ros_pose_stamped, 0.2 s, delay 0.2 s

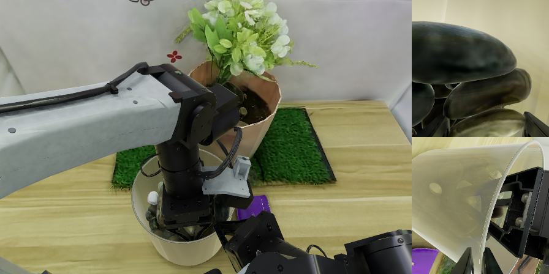R 100 50 149, 61 52 -60, 45 40 80, 10. L 138 97 97, -26 -11 -96, -96 -4 27, 57. Camera -38 96 557, 61 -5 -79, -5 -100 3
right_pose: {position: {x: 0.0999, y: 0.0504, z: 0.1486}, orientation: {x: 0.369, y: 0.814, z: 0.406, w: 0.188}}
right_gripper: {position: 0.0101}
left_pose: {position: {x: 0.1378, y: 0.0973, z: 0.0975}, orientation: {x: 0.720, y: -0.679, z: -0.060, w: 0.131}}
left_gripper: {position: 0.0568}

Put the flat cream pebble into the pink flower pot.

right_pose: {position: {x: 0.1000, y: 0.0505, z: 0.1484}, orientation: {x: 0.369, y: 0.814, z: 0.406, w: 0.188}}
right_gripper: {position: 0.0056}
left_pose: {position: {x: 0.1465, y: 0.1007, z: 0.1289}, orientation: {x: 0.720, y: -0.680, z: -0.048, w: 0.129}}
left_gripper: {position: 0.0515}
